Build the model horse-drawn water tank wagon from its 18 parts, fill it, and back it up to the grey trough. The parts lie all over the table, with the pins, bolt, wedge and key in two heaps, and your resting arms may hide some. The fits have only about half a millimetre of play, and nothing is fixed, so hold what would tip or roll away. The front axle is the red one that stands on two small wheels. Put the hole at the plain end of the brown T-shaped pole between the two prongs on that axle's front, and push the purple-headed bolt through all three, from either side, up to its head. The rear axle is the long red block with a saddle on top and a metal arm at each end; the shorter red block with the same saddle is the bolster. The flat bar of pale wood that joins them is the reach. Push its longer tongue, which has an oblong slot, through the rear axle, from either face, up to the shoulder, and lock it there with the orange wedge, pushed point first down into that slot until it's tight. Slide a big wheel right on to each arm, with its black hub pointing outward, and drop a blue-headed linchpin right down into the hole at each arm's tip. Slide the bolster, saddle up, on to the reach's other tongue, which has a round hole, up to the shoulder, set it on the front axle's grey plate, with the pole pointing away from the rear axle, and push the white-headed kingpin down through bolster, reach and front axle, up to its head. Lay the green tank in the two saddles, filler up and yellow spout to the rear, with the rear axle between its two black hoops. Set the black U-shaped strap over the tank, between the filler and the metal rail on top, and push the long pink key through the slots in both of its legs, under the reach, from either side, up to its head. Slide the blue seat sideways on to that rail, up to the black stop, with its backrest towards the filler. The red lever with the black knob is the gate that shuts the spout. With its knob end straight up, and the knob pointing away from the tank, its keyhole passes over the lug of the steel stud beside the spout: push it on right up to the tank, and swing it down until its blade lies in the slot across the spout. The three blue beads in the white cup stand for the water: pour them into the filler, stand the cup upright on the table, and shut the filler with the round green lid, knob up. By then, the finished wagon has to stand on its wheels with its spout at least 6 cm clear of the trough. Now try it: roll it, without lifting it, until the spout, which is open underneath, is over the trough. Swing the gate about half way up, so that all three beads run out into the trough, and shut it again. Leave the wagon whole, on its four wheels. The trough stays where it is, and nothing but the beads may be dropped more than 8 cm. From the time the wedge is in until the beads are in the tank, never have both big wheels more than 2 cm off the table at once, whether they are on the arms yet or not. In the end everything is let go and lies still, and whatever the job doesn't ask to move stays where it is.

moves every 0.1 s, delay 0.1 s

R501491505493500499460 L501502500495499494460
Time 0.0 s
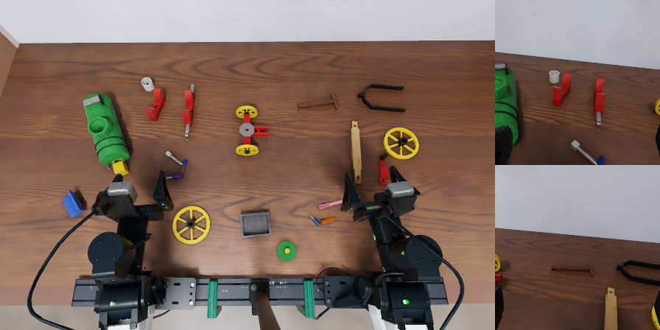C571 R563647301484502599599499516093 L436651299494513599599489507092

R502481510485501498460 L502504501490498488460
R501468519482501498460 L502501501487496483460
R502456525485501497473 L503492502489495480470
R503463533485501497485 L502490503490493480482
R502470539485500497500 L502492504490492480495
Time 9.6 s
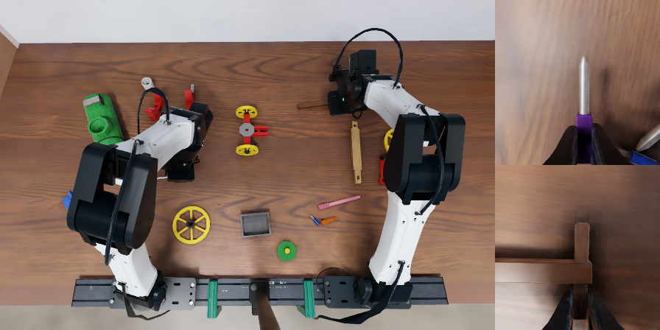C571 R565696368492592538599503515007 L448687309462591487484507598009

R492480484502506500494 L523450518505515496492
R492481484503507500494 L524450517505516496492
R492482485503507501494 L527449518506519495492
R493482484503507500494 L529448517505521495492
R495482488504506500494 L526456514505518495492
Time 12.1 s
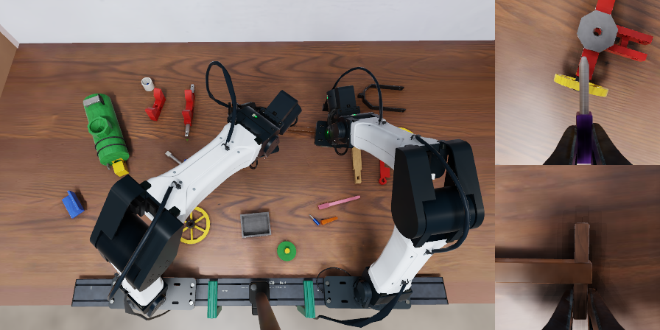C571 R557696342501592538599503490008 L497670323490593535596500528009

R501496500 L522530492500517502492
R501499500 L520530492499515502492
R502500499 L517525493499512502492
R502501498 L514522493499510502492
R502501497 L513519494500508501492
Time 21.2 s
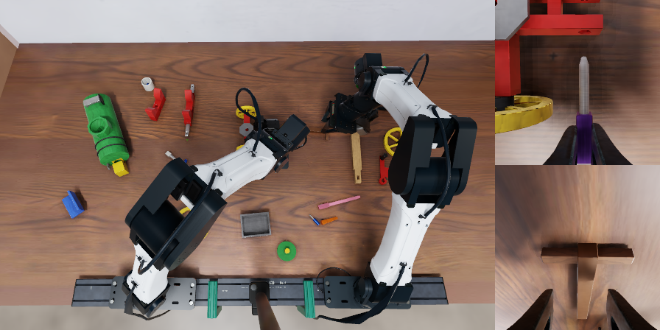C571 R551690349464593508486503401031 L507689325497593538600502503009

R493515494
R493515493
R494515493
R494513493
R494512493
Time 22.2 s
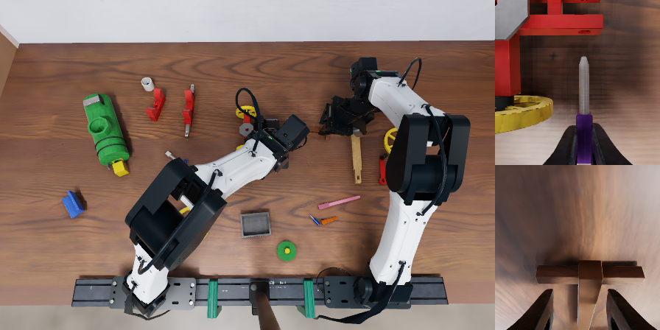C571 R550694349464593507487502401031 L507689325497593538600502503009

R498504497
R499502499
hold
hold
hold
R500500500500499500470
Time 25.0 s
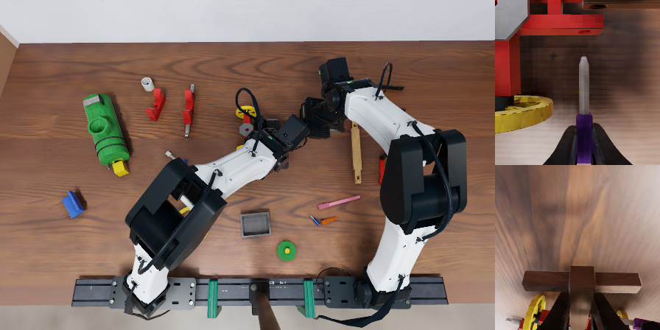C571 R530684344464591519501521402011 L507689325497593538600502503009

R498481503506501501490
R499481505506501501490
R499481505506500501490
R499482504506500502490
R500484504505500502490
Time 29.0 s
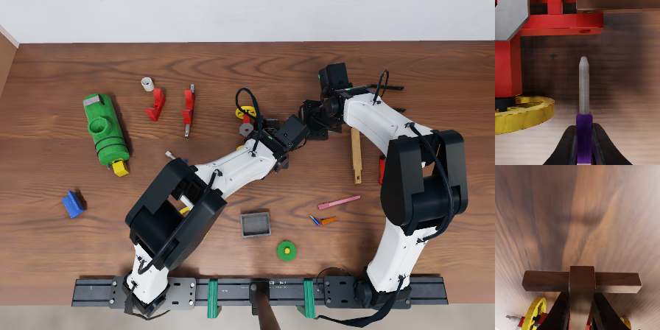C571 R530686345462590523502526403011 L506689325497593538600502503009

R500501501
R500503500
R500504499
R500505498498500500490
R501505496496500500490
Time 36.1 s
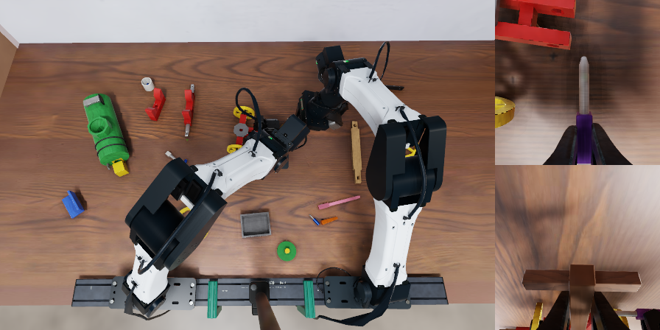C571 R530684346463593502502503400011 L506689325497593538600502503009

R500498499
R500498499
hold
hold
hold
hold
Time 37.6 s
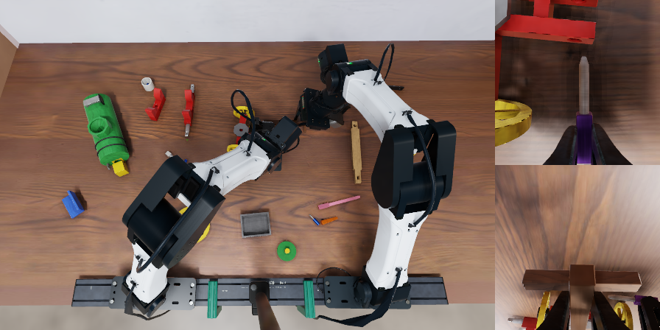C571 R530681347463592510500511401011 L501692325495593536600506497009

R497512488500505498490 L494488498502509497492
R497511489501505497490 L496490497502507498492
R497511489501505497490 L499491497501505498492
R497511489501505497490 L501491498501504498492
R498512488501505497490 L502490498501503497492
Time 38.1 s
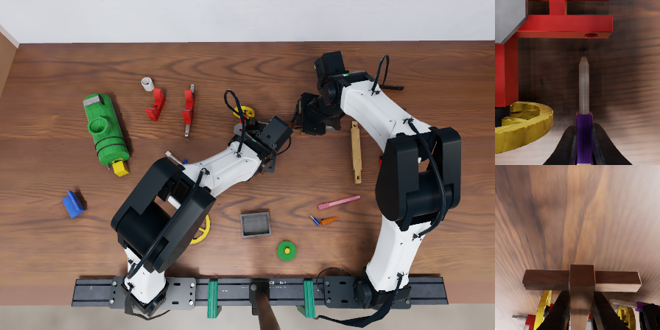C571 R528681345463592517496516401011 L499692325498593537599506491009

R498513488501505497490 L502490498501502497492
R499512488501505498490 L502490498501501497492
R499512489500505498490 L502492500
R499512489500505498490 L500496500
R499513490500505497490
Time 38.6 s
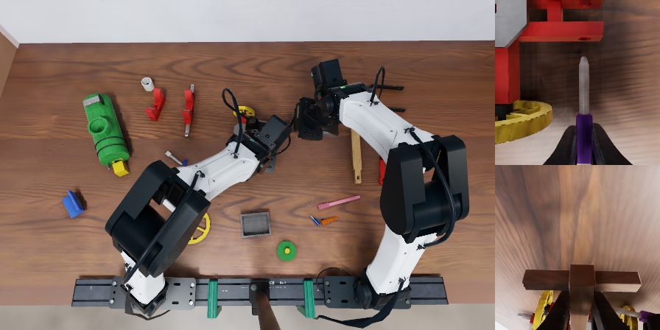C571 R526681343465591524491523403011 L499689325501593538599504489009

R499513490499504497490
R500513491499503498490
R501512492499503498490
R501512492498502498490
R501512492498502498490
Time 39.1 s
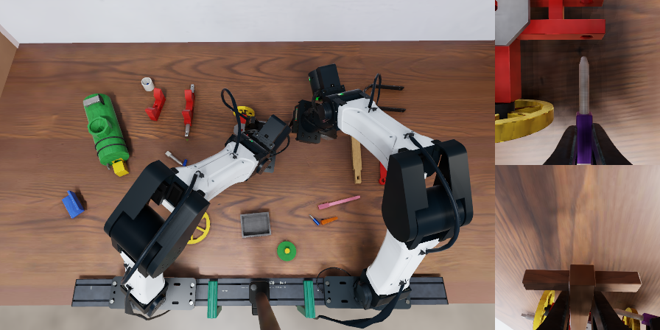C571 R526682342467590527488525404011 L499689324501593537599504489009

R500512493499502498490
R500512492
R500509493
R500505496
R500502499501501499490
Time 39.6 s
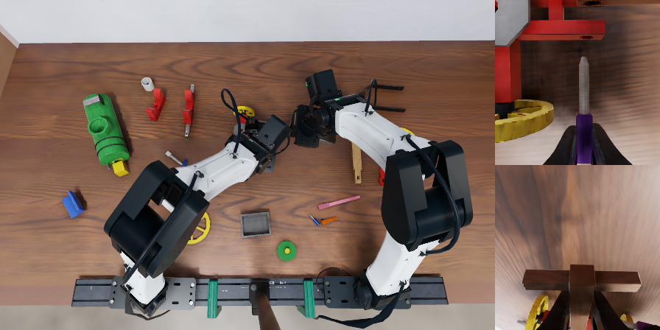C571 R526684341469591527487524404011 L499689324501593537599504489009

hold
R499501498501501500490
hold
hold
hold
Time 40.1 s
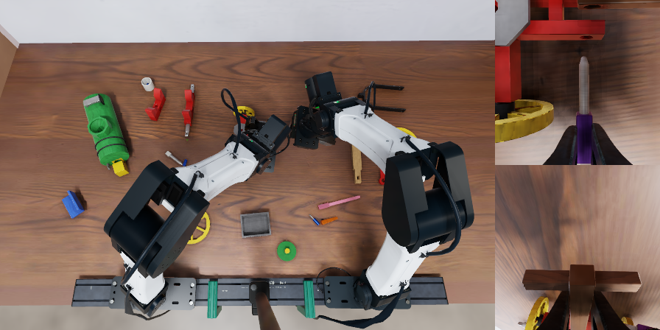C571 R526685340469591528486525404011 L499689324501593537599504489009

R499501500
hold
R500502500
R500502500
hold
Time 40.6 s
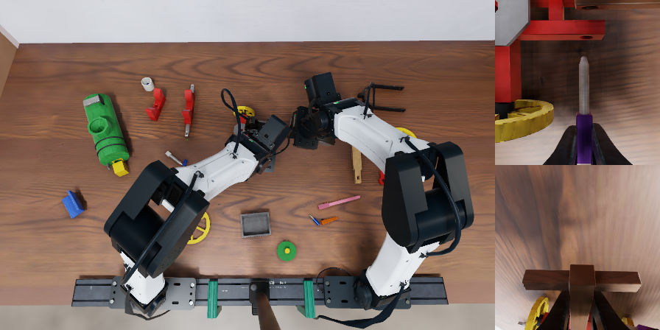C571 R525685340469591528486525404011 L499689324501593537599504489009

R500502500
R500503500
R500503500
R500503499
R500503499
R500504499
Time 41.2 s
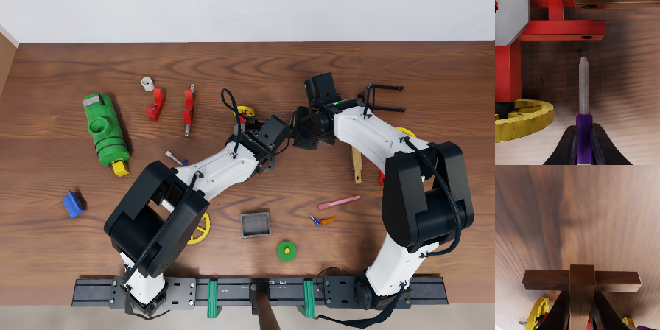C571 R525685340469591528486525404011 L499689324501593537599504489009

R500503500
R500503500
R500503499
R500504500
R500504499
R500503499
R501503499
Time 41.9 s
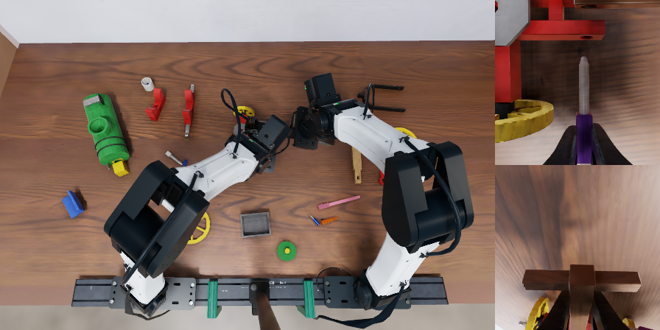C571 R525685340469591529486526404011 L499689324501593537599504489009

R501503499
R501503499
R501503499
R500503500
R500502500
R500502500
R500502500
R500502500
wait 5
L500496501
L500491503
L501489504
L501487506
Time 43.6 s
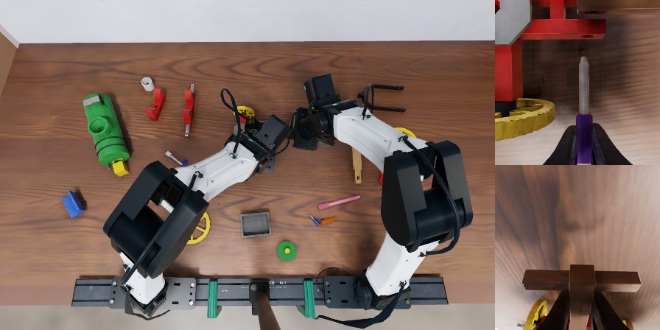C571 R525686340469591528486525404011 L498689324500593537599504489009

L504488507
L504489506
L504492505
L503493504
L503493504
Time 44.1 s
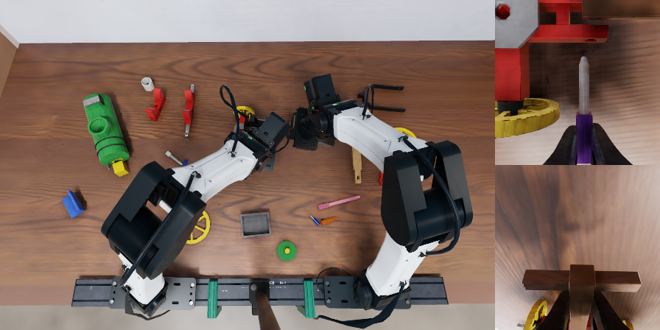C571 R525686340469591528486525404011 L499687325500593537599504490009

L503493504
L503494504
L502496503
hold
hold
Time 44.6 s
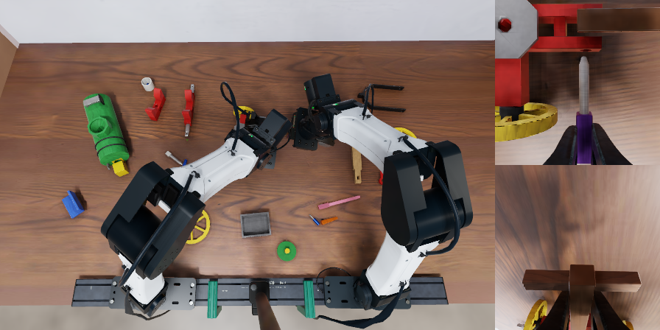C571 R525686340469591528486525404011 L499686326501593538599504489009

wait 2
R500501500
R500502499
R500503499
R500504498
R500505497
R500506496
R500506494498501500490
R500507493
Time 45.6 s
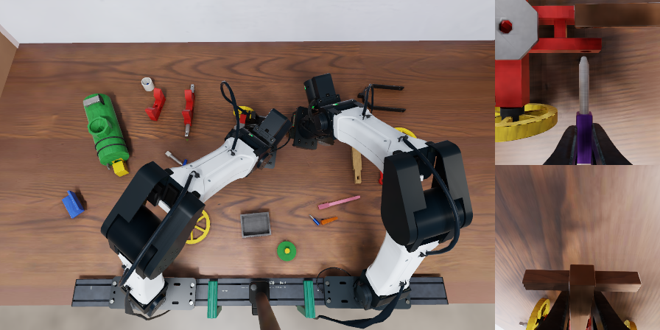C571 R525686341469590529486526405011 L499685326501593538599504489009

R500506493
R501506494
R501506494
R501506494
R501506494
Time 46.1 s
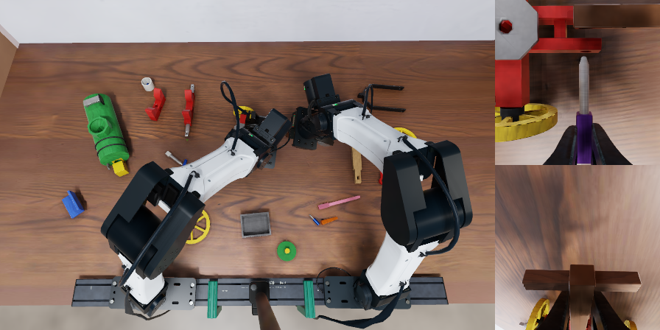C571 R525686340469591529486525404011 L499685326501593538599504489009

R501504496
R500502498
hold
hold
hold
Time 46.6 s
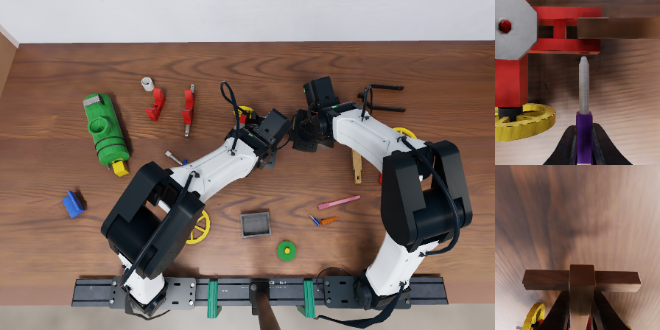C571 R525687339469591528485524404011 L499685326501593538599503489009

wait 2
R501500500497500500490
R501501500494501501490
R501500501491501501490
R500498504491501502490
R499495506492501503490
R497492507493501504490
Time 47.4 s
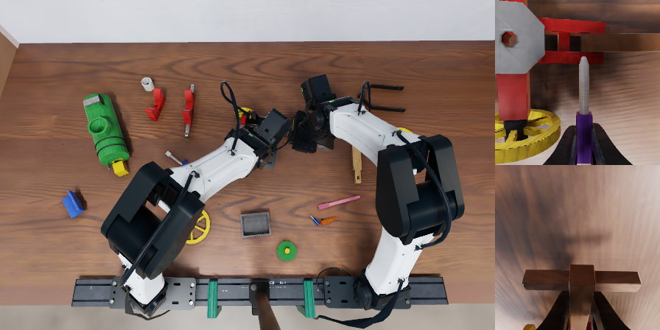C571 R526690337471594518485515402011 L499685326501593538599503489009

R498492507493502504490
R499492507493502504490
R500494507495502504490
R500495508497502504490
R500496507499502504490
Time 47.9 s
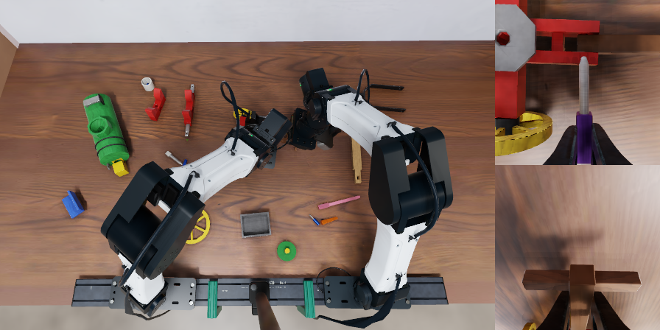C571 R525690337471595508484504401011 L499685326501593538599503489009

R500495508500501504490
R500495508500501503490
R500496508500501503490
R500495509501501503490
R500494509501501503490
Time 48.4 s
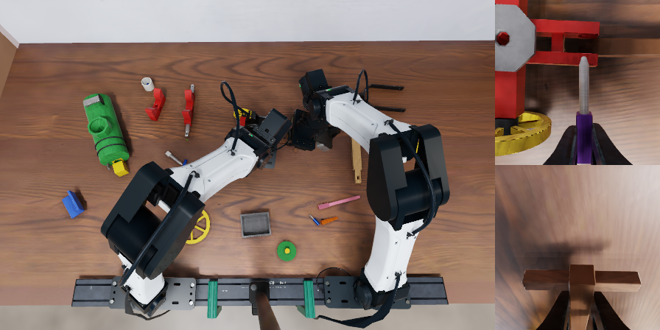C571 R525692337471595507484502401011 L499685326501593538599503489009

R500493508501501503490
R500493508501501503490
R500492508501501503490
R500492508501501503490
R500493507501501503490
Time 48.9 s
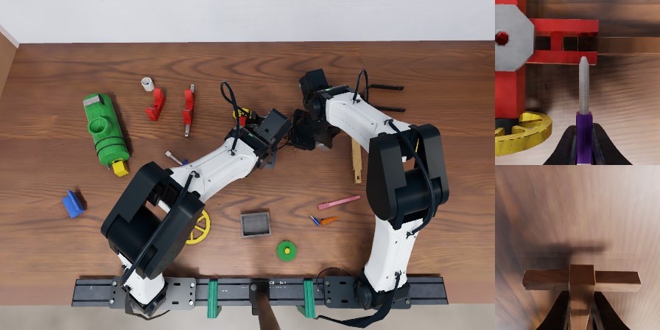C571 R525691338470595508483502401011 L499685326501593538599503489009

R500496504
R500498502
hold
hold
hold
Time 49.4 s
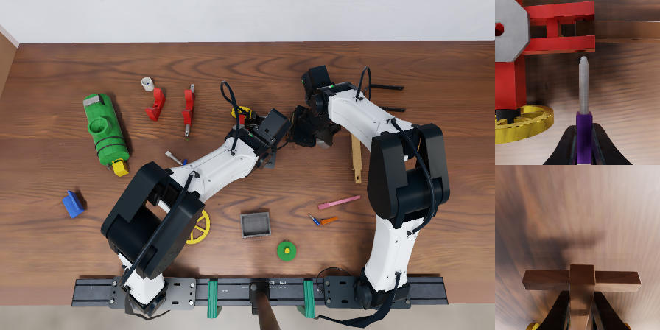C571 R525690339468594508483502402011 L499685326501593538599503489009

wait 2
L499503499500499496492
L498505498499499492492
L497507496498499491492
L495509490497499492492
L497506491498499494492
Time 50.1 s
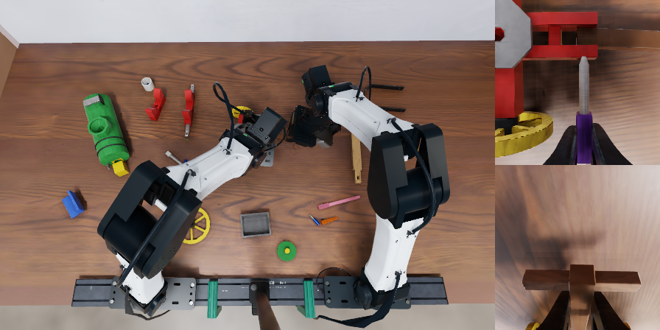C571 R525690339468594508483502402011 L499687327507592538599496490009

L498503491498500496492
L498502493
L498502494
L497502494
L497502495
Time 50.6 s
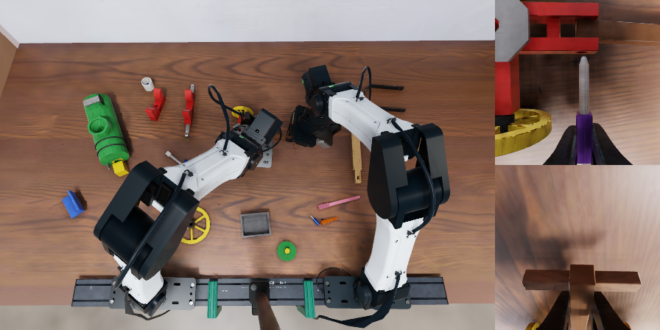C571 R525690339468594508483502402011 L499687326510592537599493490009

L498501496
L499501498
hold
hold
hold
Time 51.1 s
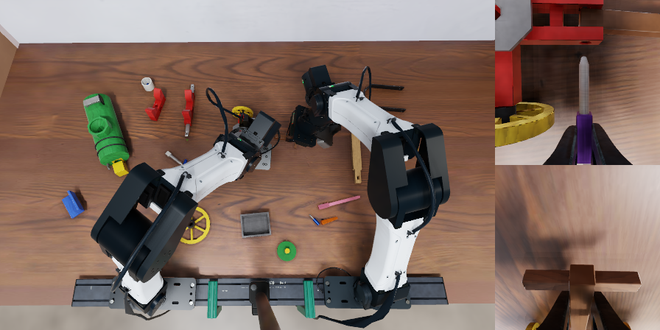C571 R525690339468594508483502402011 L499688325510592537599493491009

hold
L502501502501500503492
L503502504501501506492
L504502504501501505492
L505502506501501505492
L504504506501501505492
L504506504501501505492
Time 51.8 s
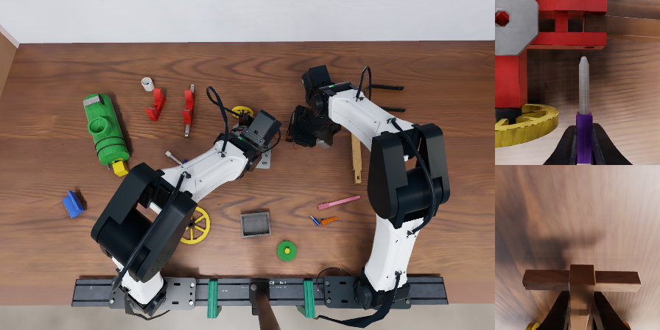C571 R525690339468594508483502402011 L498686326509592538599494491009

L504508503500501505492
L504508501499502504492
L505508501499502504492
L504506500500502503492
L503503501
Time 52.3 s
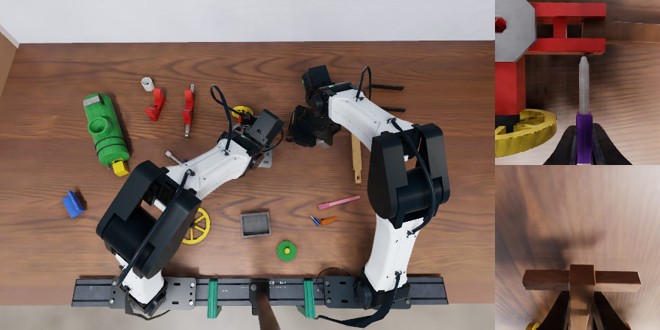C571 R525690339468594508483502402011 L499688327506592538600497491009

hold
hold
L499500501
L498501502499499500492
L498501503
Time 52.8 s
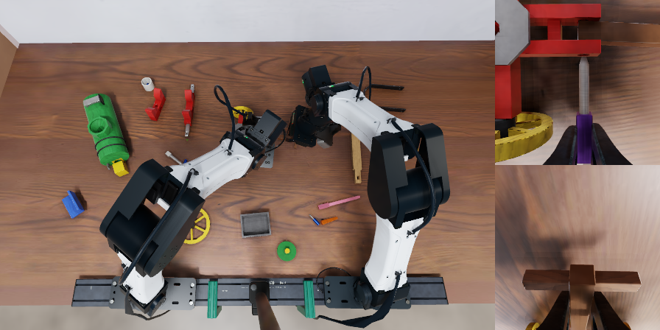C571 R525690339468594508483502402011 L499688327505592538599498490009

L499500504
L499500504
L499500504
L500500504
L500499505
